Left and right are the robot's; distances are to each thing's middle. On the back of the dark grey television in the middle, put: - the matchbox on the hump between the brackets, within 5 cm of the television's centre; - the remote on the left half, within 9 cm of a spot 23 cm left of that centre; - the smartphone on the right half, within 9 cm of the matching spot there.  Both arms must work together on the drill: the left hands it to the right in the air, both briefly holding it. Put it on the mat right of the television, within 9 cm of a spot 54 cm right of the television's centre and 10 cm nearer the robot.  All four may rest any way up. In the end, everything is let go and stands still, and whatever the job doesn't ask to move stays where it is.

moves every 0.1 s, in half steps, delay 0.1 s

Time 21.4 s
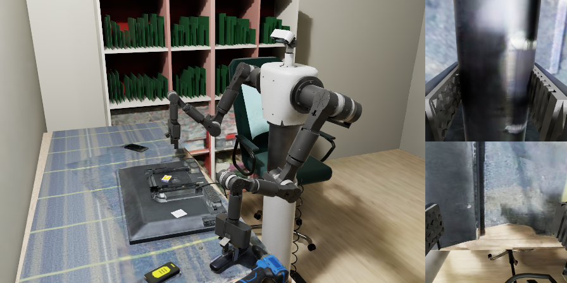C520 R445702778498600499467501594080e505685807 L517726545493599493428500569042e581687604

L498470499e495494483
L496474499e498496482
L499486497
L499494497
hold
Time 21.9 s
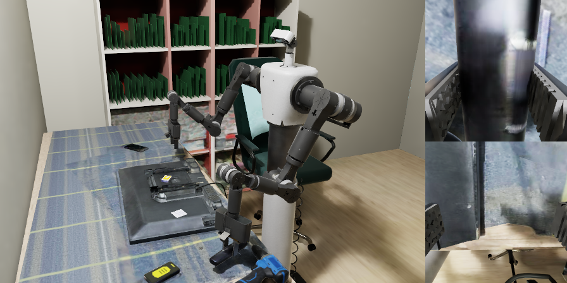C520 R445702778498600499467501594080e505685807 L517720545493599492428500569042e580686602

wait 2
L487498506e496498499
L455492524501506503490e487492495
L411484551502514507490e473482492
L377474577503520510490e459472490
L358468604503524510490e447464487
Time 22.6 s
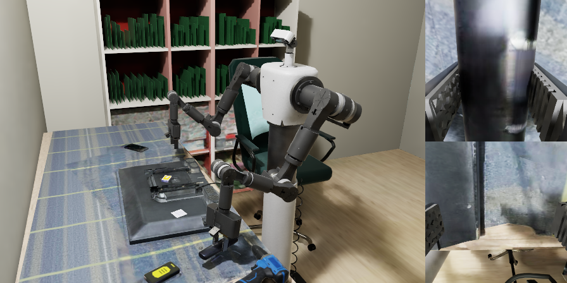C520 R445702778498600499467501594080e505685807 L504718552489599494432497573042e576683601

L351462625504526508490e439454487
L359462645502526505490e435448487
L375464653501524503490e434442489
L396472654500522500490e435438492
L421480644497518497490e437436492
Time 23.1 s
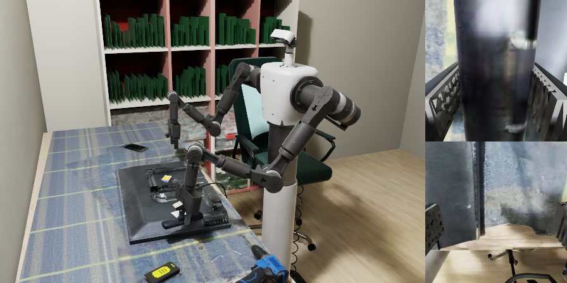C520 R445702778498600499467501594080e505685807 L470710588483599501449491586042e561671597

L445488625494514494490e442436496
L463496602492510493490e449440499
L478500579492506493490e458446500
L486504557491504495490e466454500
L492504535493502495490e476466502
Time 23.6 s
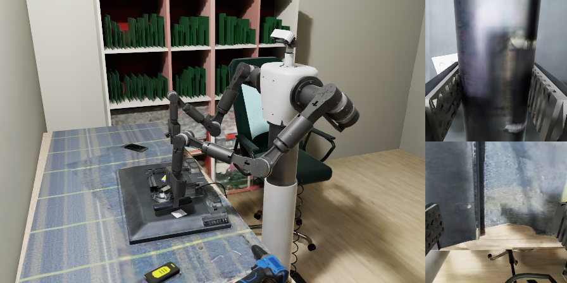C520 R445702778498600499467501594080e505685807 L458710616489599498456497590042e548657597

L496502518e487480502
L497500508e494492500
hold
hold
hold
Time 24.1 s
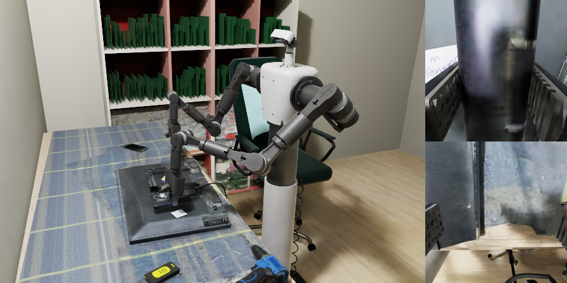C520 R445702778498600499467501594080e505685807 L458710620491599496457499590042e545653597

hold
L500512500
L500522500
L502526501498500499490
L503526499
L502520501
L502514501
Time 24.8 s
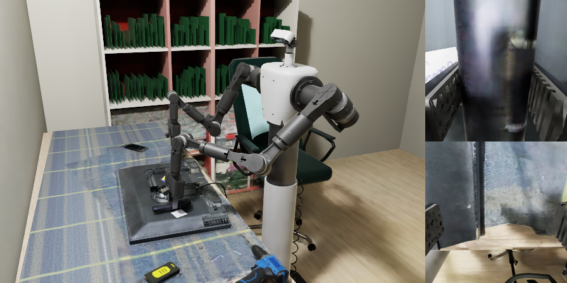C520 R445702778498600499467501594080e505685807 L457715620490599496457500590042e546653597

L500510500
L500506500500500500518e499496491
L502502501500500500518e499494491
L501500498497500501511
hold
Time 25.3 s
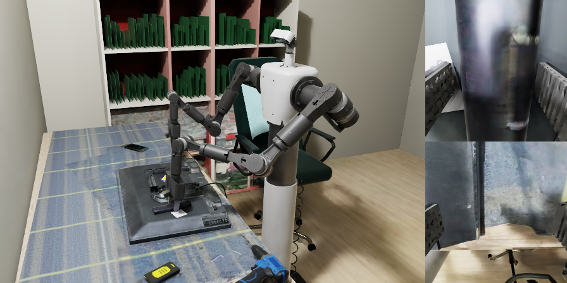C520 R445702778498600499467501594080e505685807 L458717620491599495457500590059e546654597

hold
hold
L500488500500500500522
L500476500500500500522
L498472499500500500509
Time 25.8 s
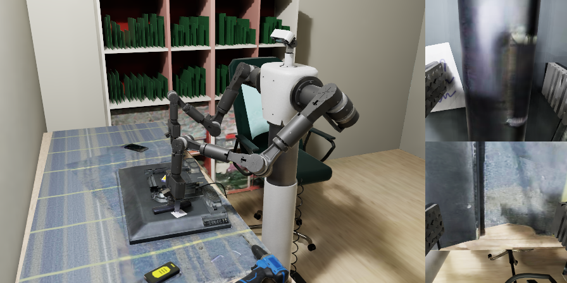C520 R445702778498600499467501594080e505685807 L458715620490599495457501590080e546653597

L498470499
L498470499
L497472501
L497484501
L500494500
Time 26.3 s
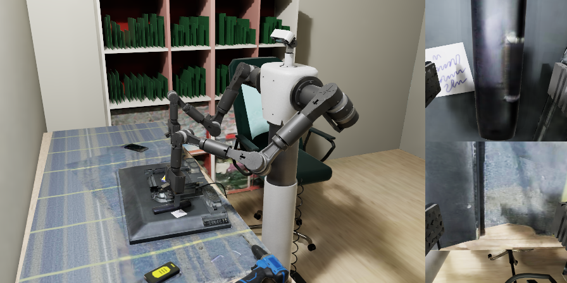C520 R445702778498600499467501594080e505685807 L458709620490599494457501590080e544651596

hold
hold
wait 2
R488502504499504502500e497498503
R455510520499514504500e488492509
R412518543499528508500e477484517
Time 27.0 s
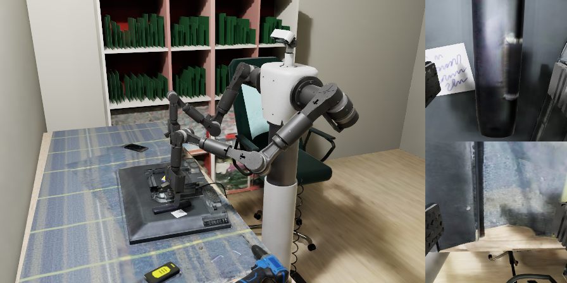C520 R443703778497600498469501595080e504684808 L458708620490599494457501590080e544651596

R376522568497540514500e467476526
R352526591496548518500e460470534
R342526615495556519500e456464539
R341526634493558521500e453460541
R352522646493558521500e455456541
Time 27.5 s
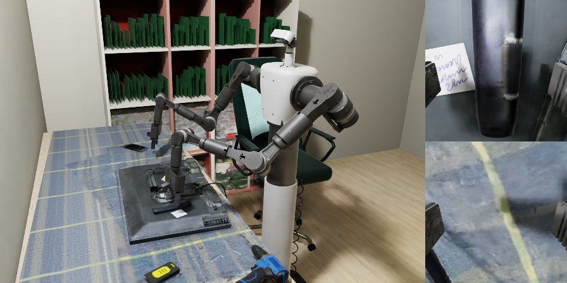C520 R407711800481598499510503599080e496678815 L458708620490599494457501590080e544651596

R370518649493556521500e457456542
R390514639491552518500e463458538
R415510623492544516500e469462533
R441506593495532513500e478472526
R469504557497518508500e488484515
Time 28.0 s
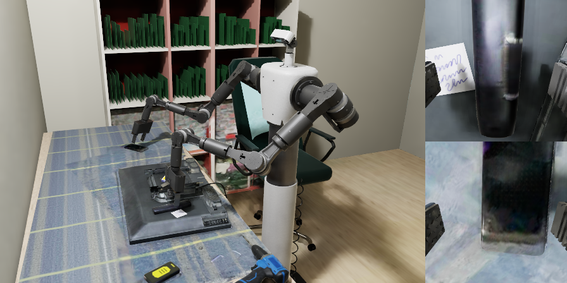C520 R378715834465593505552515584080e487668824 L458708620490599494457501590080e544651596

R490500522499506502500e495492507
R499498504
hold
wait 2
R497512503
R496524505500498500500
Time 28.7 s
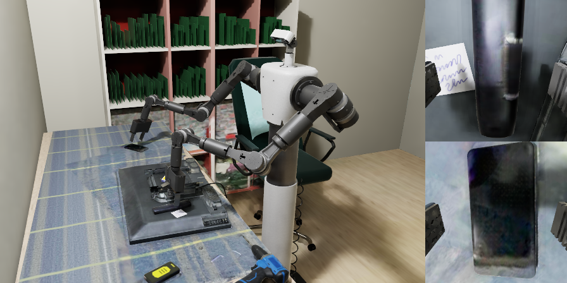C520 R375716839463593507556517581080e485666826 L458708620490599494457501590080e544651596

R499530504498496499500
R499530504
R496528505500496500500
R496528505
R499522504
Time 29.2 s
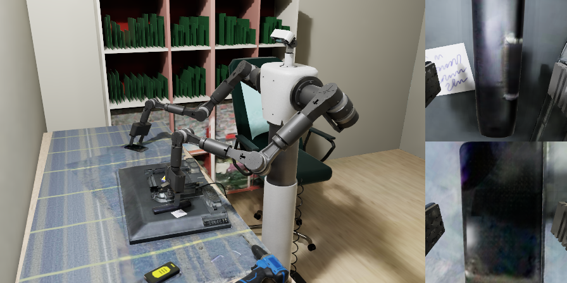C520 R373722840462592505554518582080e485666826 L458708620490599494457501590080e544651596

R500514500
R499510497
R496508494
R495506492503498499500
R496504492503498497500
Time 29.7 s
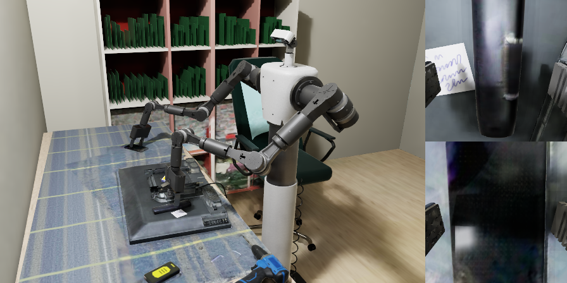C520 R373726840463593506554517583080e485666826 L458708620490599494457501590080e544651596

R496500492503500497500
R496500494505500498500
R496502494508500496500
R498502495506500496500
R496500494506498496500
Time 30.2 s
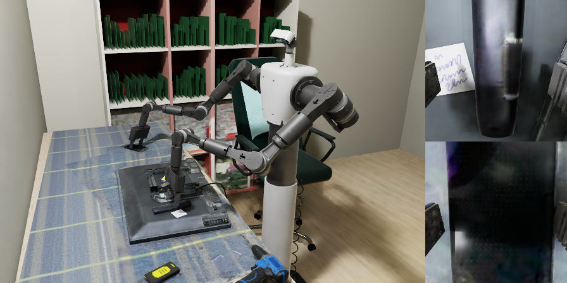C520 R372727839466594510554510584080e482663824 L458708620490599494457501590080e544651596

R498502495506500496500
R498502495506500496500
R498502495506500496500
R497502497506500496500
R497502497506500496500
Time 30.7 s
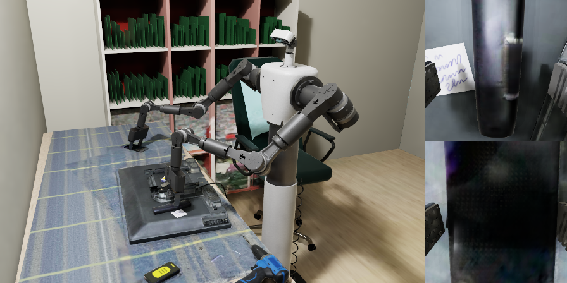C520 R372728838470594515554503584080e480660822 L458708620490599494457501590080e544651596

R499502497505500498500
hold
hold
R501500498500500500482
R501500498501500498482
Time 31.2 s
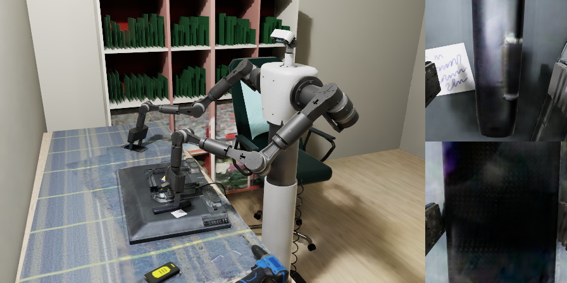C520 R372728838471594518554500584078e479658821 L458708620490599494457501590080e544651596

R500500500501500498486
R498498499500500500486
R500500500500500500486
R500488500
R500476500
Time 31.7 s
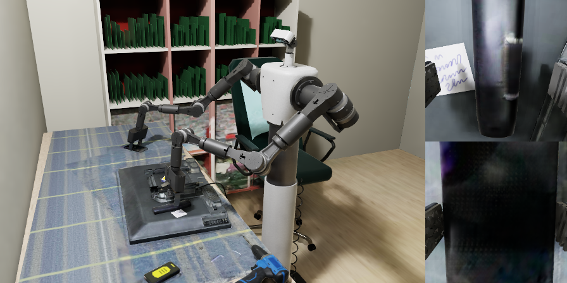C520 R372728838472594518554500584077e478658821 L458708620490599494457501590080e544651596

R497470501
R497470501
R498470499
R499482502
R497494501
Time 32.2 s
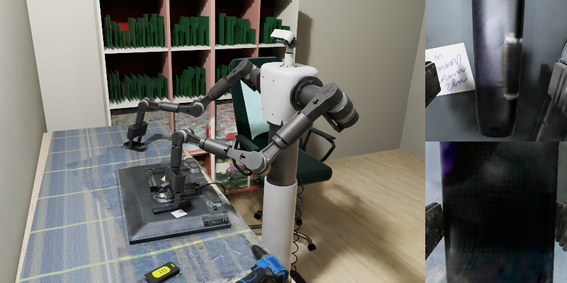C520 R372721837472594518554500584077e478657821 L458708620490599494457501590080e544651596

hold
hold
hold
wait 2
R499496491499498502490e504506499
R494486470501496504490e503506497
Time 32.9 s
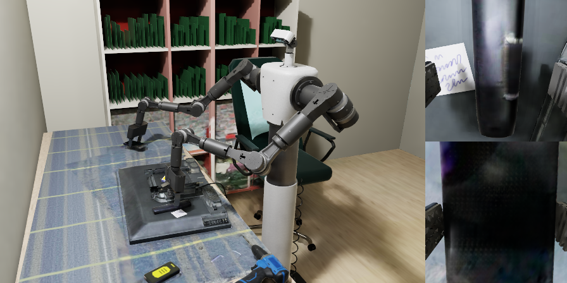C520 R371720837471594518554500584077e478657821 L458708620490599494457501590080e544651596

R487472440502492505490e502502494
R486460410502486507490e502500490
R486450380501482509490e502500488
R496450352501478509490e503500486
R513450328501472509490e503502486
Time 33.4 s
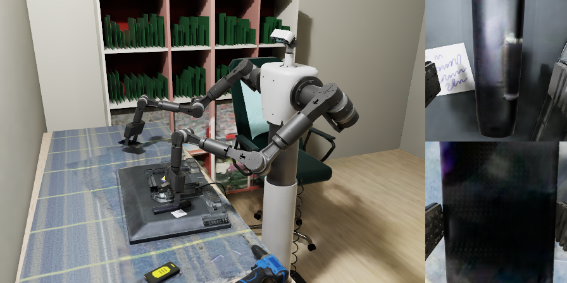C520 R369712816464592515544502590077e479658819 L458708620490599494457501590080e544651596

R534454312501468509490e505502487
R556464303500466506490e503500486
R581476304501464503490e502498488
R605488315503462499490e500496487
R624500332503462497490e501496492
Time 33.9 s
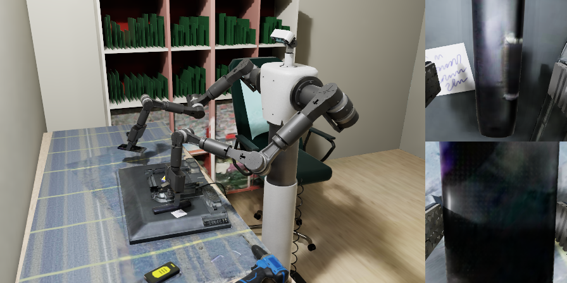C520 R383703767458591503517505598077e479658816 L458708620490599494457501590080e544651596

R635510355504464495490e500496494
R638516384505466493490e500496494
R630520411507470492490e499496496
R610520436506476494490e498494495
R583516458504482495490e499496497
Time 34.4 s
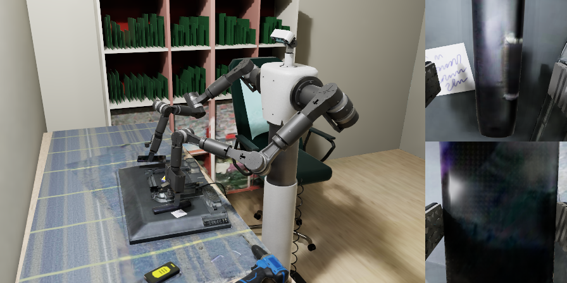C520 R417706735464593495488501599077e479657815 L458708620490599494457501590080e544651596

R551510478503490497490e499498497
R520504492e499498497
R503500497
hold
hold
